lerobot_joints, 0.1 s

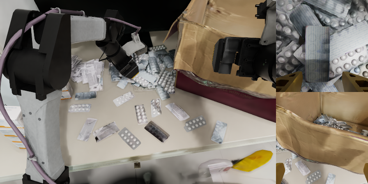R joints 23 51 64 -48 19 13, 269 -173 309, 84 2 -55, 1 -100 -1, 94. L joints -8 122 91 -40 17 40, 467 123 49, 28 -32 -91, -76 -64 -1, 48. Camera -57 -6 573, 62 12 -78, 14 -99 -5
{"right_j1.pos": 23.2, "right_j2.pos": 51.2, "right_j3.pos": 64.2, "right_j4.pos": -48.2, "right_j5.pos": 18.6, "right_j6.pos": 12.9, "right_grip.pos": 100, "left_j1.pos": -7.5, "left_j2.pos": 122.1, "left_j3.pos": 90.6, "left_j4.pos": -39.6, "left_j5.pos": 16.6, "left_j6.pos": 39.8, "left_grip.pos": 51}

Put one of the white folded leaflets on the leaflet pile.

{"right_j1.pos": 23.2, "right_j2.pos": 51.2, "right_j3.pos": 64.2, "right_j4.pos": -48.2, "right_j5.pos": 18.6, "right_j6.pos": 12.9, "right_grip.pos": 100, "left_j1.pos": -6.3, "left_j2.pos": 109.0, "left_j3.pos": 76.7, "left_j4.pos": -35.1, "left_j5.pos": 18.8, "left_j6.pos": 41.3, "left_grip.pos": 68}
